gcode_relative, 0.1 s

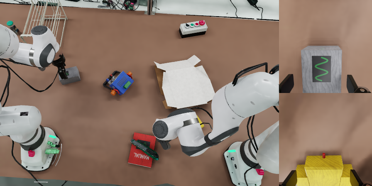R 109 -219 49, 27 -43 -86, 85 53 0, 88. L 393 478 76, -1 0 -100, 93 35 -1, 88. Camera -200 1 1110, 43 3 -90, 8 -100 1

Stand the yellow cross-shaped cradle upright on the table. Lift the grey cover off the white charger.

T1 G91 G1 X1.8 Y-2.0 Z-4.1
T2 G91 G1 X0.1 Y-0.1 Z-4.8
